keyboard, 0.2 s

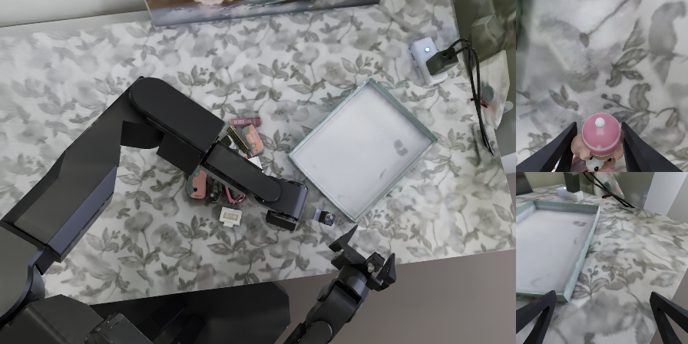R 260 887 -11, 58 39 71, 78 -2 -63, 99. L 61 919 74, -1 100 1, -33 1 -94, 46. Camera 947, 0 99 17, 100 0 0

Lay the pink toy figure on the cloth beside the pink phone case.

L> d1 r30 s4 k1 x7
